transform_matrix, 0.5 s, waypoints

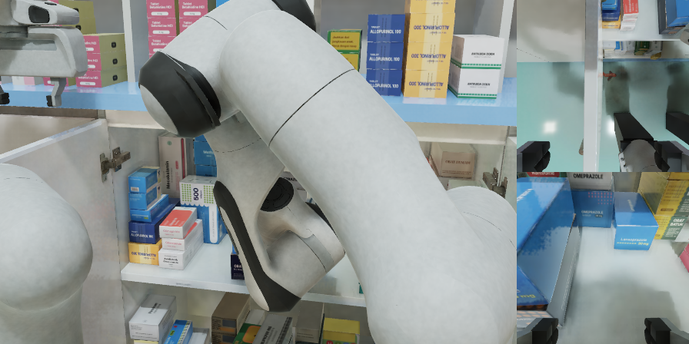R 524 11 78, 68 2 -73, 4 -100 1, 63. L 266 386 436, -1 0 -100, 0 -100 0, 78. Camera -450 -141 563, 93 20 -29, 21 -98 0
right matrix: 0.729 0.038 0.684 0.524 0.034 -0.999 0.019 0.011 0.684 0.009 -0.729 0.078; gripper: 0.063
left matrix: 1.000 0.002 -0.008 0.266 0.002 -1.000 0.001 0.386 -0.008 -0.001 -1.000 0.436; gripper: 0.078

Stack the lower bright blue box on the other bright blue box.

right matrix: 0.764 0.040 0.644 0.571 0.031 -0.999 0.025 -0.054 0.644 0.001 -0.765 0.104
left matrix: 1.000 0.002 -0.009 0.266 0.002 -1.000 0.002 0.386 -0.009 -0.002 -1.000 0.436
